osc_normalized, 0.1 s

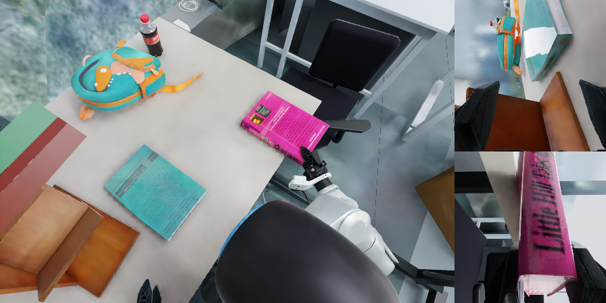R 119 -356 16, 91 -42 -2, 2 -1 100, 27. L 170 180 85, 71 -67 -24, -17 17 -97, 67. Camera 86 30 672, 29 -32 -90, -74 -67 0

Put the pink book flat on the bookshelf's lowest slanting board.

[0.063, -0.022, 0.059, 0.000, 0.000, 0.000, 1.00, 0.000, 0.000, 0.000, 0.000, 0.000, 0.000, -0.59]
